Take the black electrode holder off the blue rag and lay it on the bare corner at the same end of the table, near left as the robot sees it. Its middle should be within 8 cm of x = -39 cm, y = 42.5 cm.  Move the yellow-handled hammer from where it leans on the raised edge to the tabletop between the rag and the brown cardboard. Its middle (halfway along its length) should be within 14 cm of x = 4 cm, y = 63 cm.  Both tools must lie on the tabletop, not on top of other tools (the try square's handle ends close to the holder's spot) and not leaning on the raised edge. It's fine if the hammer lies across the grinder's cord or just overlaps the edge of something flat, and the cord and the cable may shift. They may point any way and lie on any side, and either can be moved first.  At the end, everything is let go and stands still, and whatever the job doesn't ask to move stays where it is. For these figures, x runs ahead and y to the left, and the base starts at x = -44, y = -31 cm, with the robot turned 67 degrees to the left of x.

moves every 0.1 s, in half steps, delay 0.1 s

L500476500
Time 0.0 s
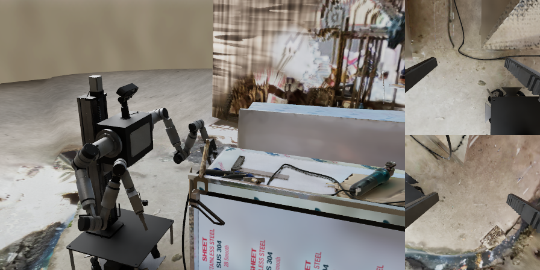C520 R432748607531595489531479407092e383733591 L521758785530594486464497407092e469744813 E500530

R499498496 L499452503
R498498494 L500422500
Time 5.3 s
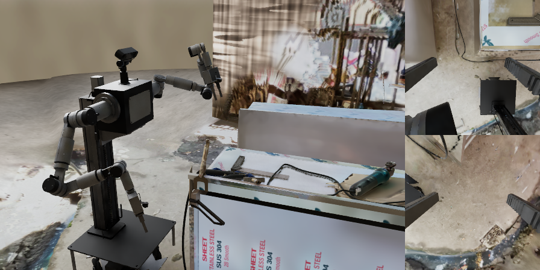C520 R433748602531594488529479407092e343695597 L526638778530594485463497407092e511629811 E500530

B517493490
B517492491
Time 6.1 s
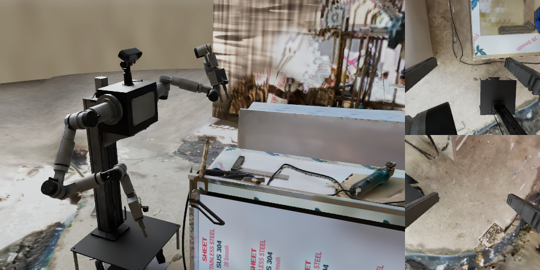C520 R434748592530594487525479406092e345695592 L534638765530594483459497409092e521629798 E500530

B517492490
B517492490
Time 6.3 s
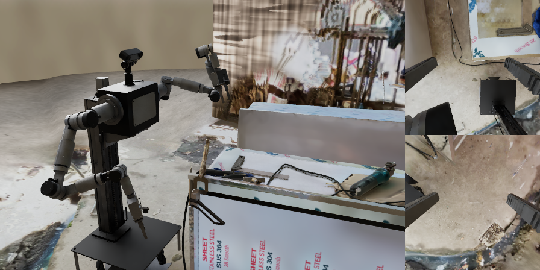C520 R434748590530594487524479405092e345695590 L536638761529594483458497409092e523629795 E500530

B517492491
B517493490
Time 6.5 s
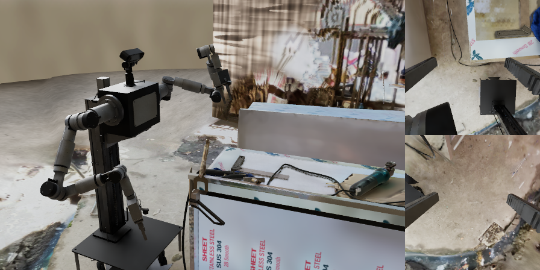C520 R435748588530594486523479405092e345695589 L538638758529594483457497410092e526629792 E500530

B517493490
B517493490
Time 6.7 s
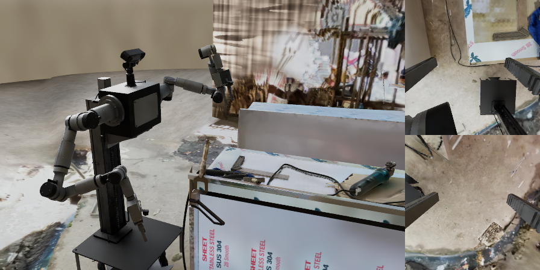C520 R435748585530594486522479405092e346695587 L540638755529594483456497410092e528629789 E500530

B516493490
B517493490
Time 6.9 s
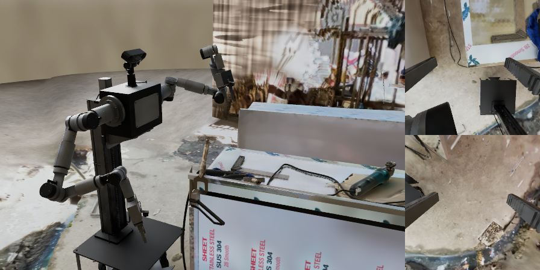C520 R435748583530594486521479405092e346695586 L542638751529594482455497411092e530629785 E500530

B517493490
B517493490
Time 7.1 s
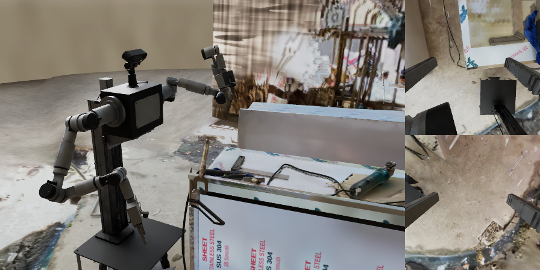C520 R435748581529594486521479404092e346695584 L544638748529594482454497411092e532629782 E500530

B517492490
B517492490
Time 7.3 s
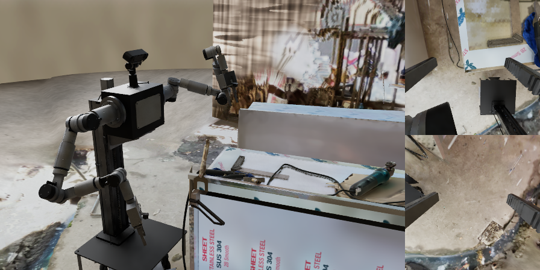C520 R436748579529594485520479404092e346695583 L545638745529594482454497411092e534629780 E500530

B517492490
B517493490
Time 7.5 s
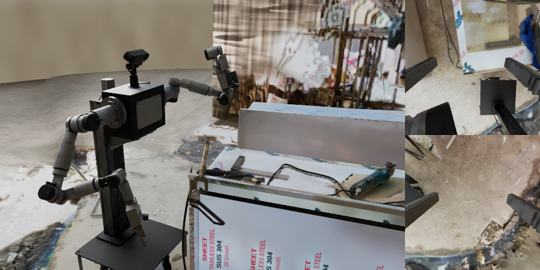C520 R436748576529594485519479404092e347695581 L548638741528594481453497412092e537629775 E500530

B517493490
B517493491
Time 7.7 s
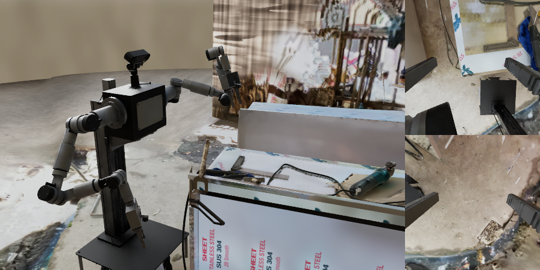C520 R436748574529594485518479404092e347695580 L550638737528594481452497412092e539629772 E500530

B517493491
B517493490
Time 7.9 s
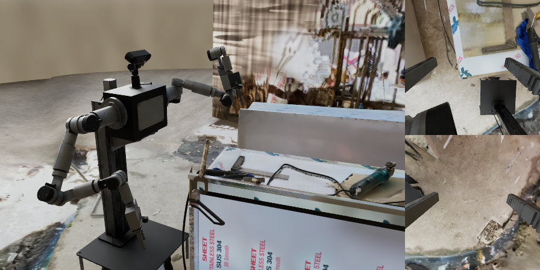C520 R436748571529594484517479404092e347695579 L551638734528594481451497413092e541629769 E500530

B517493490
B517492490
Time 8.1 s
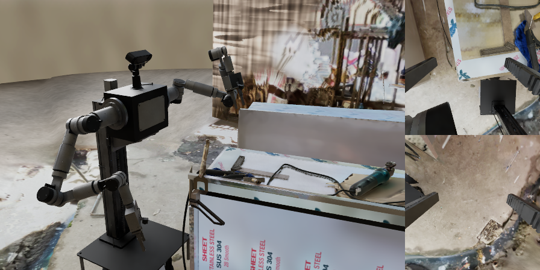C520 R436748569529594484516479403092e347695577 L553638731528594481450497413092e543629765 E500530

B517492490
B517492490
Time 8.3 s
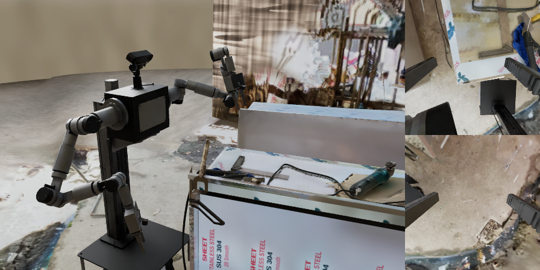C520 R436748567529594484515479403092e348695576 L555638727528594480449497414092e545629762 E500530

B517493490
B517493490
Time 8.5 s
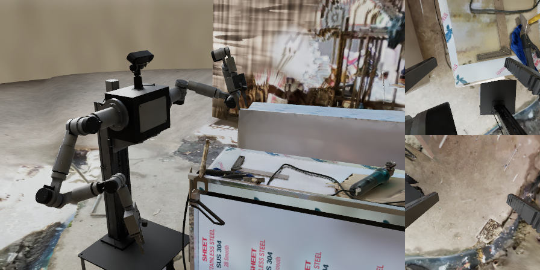C520 R436748564528594484514479403092e348695574 L556638723527594480448497414092e547629758 E500530

B517493490
B517493490
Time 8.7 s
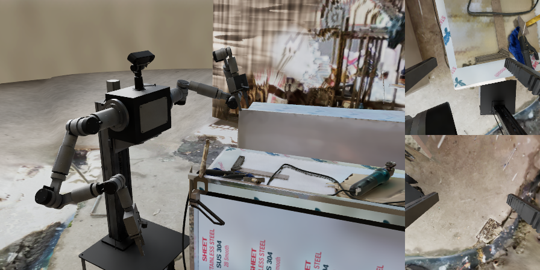C520 R436748562528594483513479403092e348695573 L558638720527594480448497415092e549629755 E500530

B517493490
B517493490
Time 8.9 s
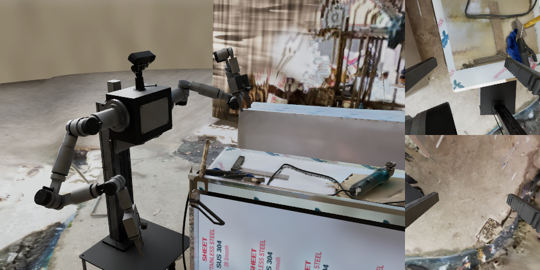C520 R436748560528594483512479403092e348695571 L560638716527594479447497415092e551629751 E500530

B517493490
B517492490
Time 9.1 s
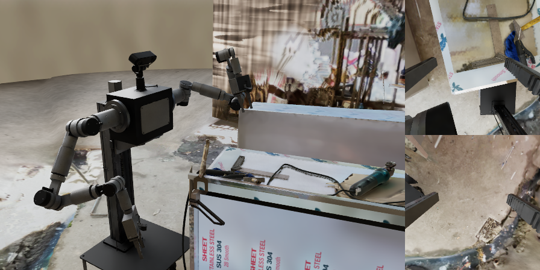C520 R436748557528594483511479403092e348695570 L561638713527594479446497416092e553629748 E500530

B517492491
B517492491
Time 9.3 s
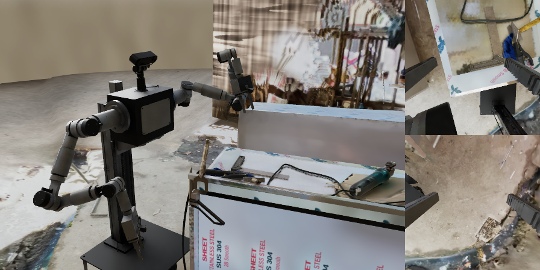C520 R436748555528594482510479403092e348695568 L563638709527594479445497417092e555629744 E500530

B517493490
B517493490
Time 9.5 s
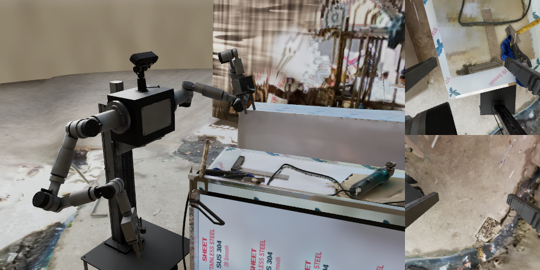C520 R436748552528594482509479403092e348695567 L564638705526594479444497417092e557629741 E500530

B517493490
B517493490
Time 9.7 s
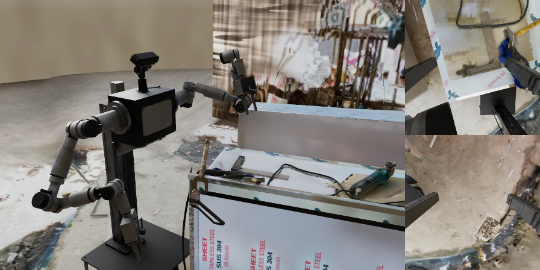C520 R436748550527594482508479403092e348695565 L566638702526594478443497418092e559629737 E500530

B517493490
B517493490
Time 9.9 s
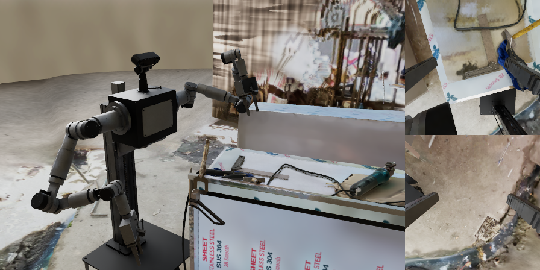C520 R436748548527594482507479402092e348695564 L567638699526594478443497418092e560629734 E500530

B512495493
B508496496
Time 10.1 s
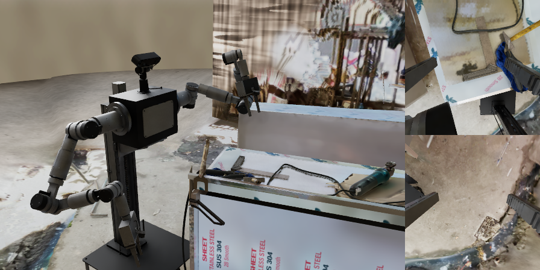C520 R436748546527594481506479402092e348695563 L568638695526594478442497419092e562629731 E500530

hold
hold
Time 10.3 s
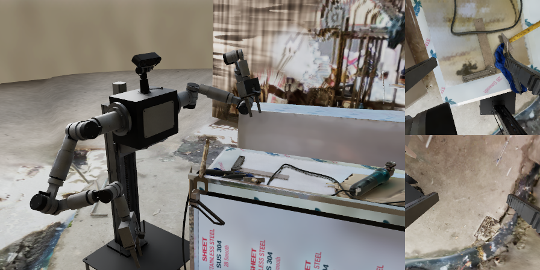C520 R436748545527594481506479402092e348695562 L569638694526594478442497419092e562629729 E500530

hold
hold
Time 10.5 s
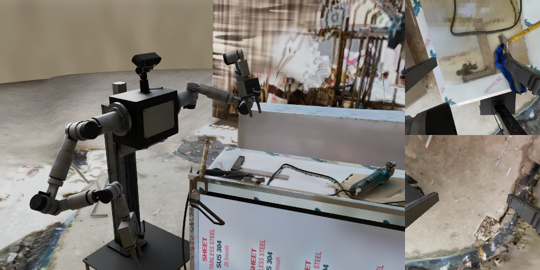C520 R436748545527594481506479402092e348695562 L569638693526594478442497419092e562629729 E500530

hold
L496506491501500502500e499500498
L480520465504500509500e500504493
L456542436507500520500e497508485
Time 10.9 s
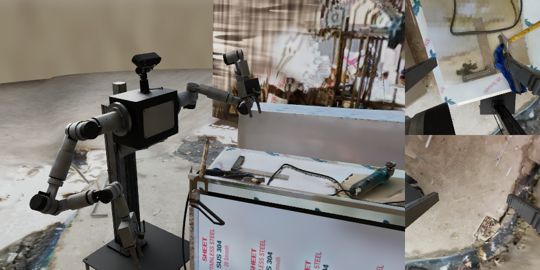C520 R436748545527594481506479402092e348695562 L568639692524595479442497419092e562629728 E500530

L432564416508496529500e495512479
L412586408512492533500e493516473
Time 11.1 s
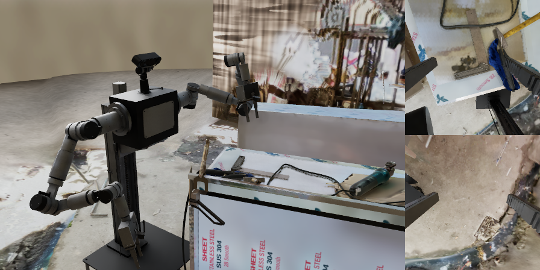C520 R436748545527594481506479402092e348695562 L560647681513598482444493418092e562630726 E500530

L396602410517486537500e491518470
L384610421521480539500e489518468
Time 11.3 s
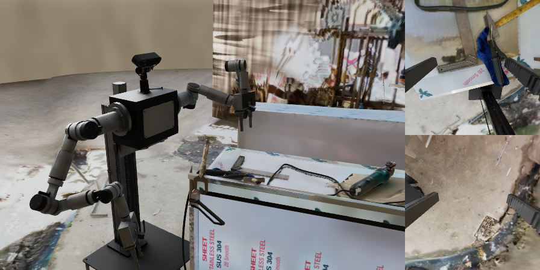C520 R436748545527594481506479402092e348695562 L549658671500599489450490414092e561632723 E500530

L379612435525476538500e488518467
L389604452525474534500e488516469
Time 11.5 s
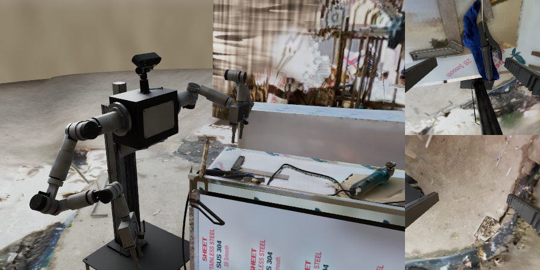C520 R436748545527594481506479402092e348695562 L536670664486599497459492409092e560634719 E500530

L407590466523474525500e490516475
L428570478518480519500e490512480
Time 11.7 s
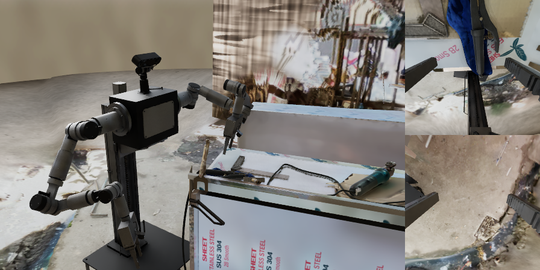C520 R436748545527594481506479402092e348695562 L525680660476597504469496405092e559636716 E500530

L457542489510488510500e495508489
L485516496505496504500e498504497
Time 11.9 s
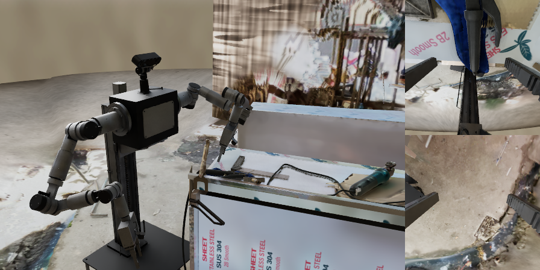C520 R436748544527594481506479402092e348695562 L520685658471596507474499403092e558637715 E500530

hold
hold
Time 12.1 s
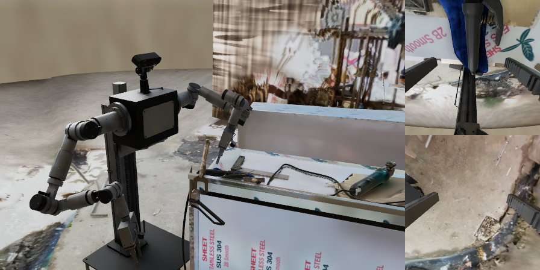C520 R436748544527594481506479402092e348695562 L520686658471595507474500403092e558637714 E500530

hold
hold
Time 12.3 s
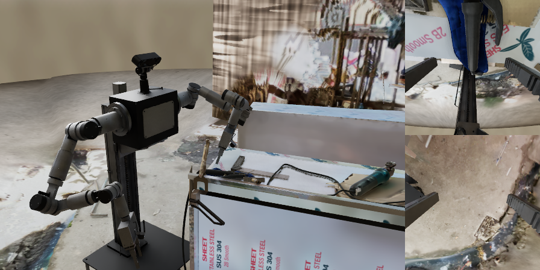C520 R436748544527594481506479402092e348695562 L520686658471595507474500403092e558637714 E500530

L494508502500498500466
L488520504500498500466
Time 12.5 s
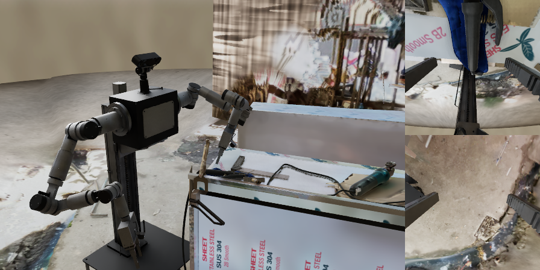C520 R436748544527594481506479402092e348695562 L519686658471595507475500403082e558638714 E500530

L487524502500500500476e487550492
L487522502500500500489e482560489
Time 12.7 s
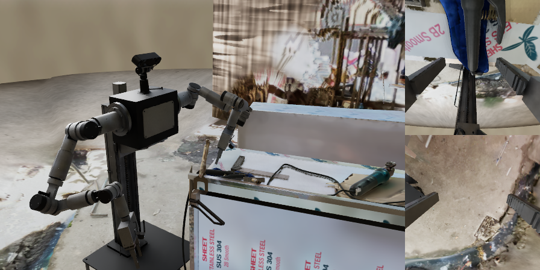C520 R436748545527594481506479402092e348695562 L518689659471595507475500403063e557642714 E500530

L484524502500500500495
L485524503
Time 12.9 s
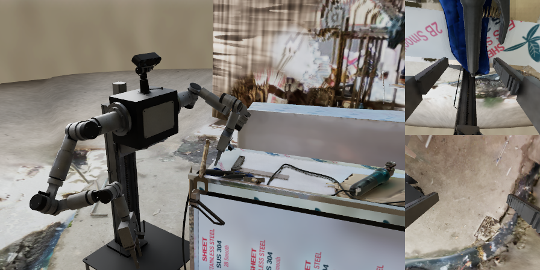C520 R436748544527594481506479402092e348695562 L517691659471595507475500403059e555646713 E500530

L485524503e481550494
L487522502500498500500e476556490
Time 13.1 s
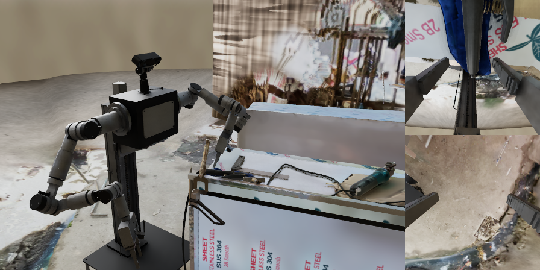C520 R436748545527594481506479402092e348695562 L515694659471595507475500403059e554650713 E500530

L487524502
L491526501
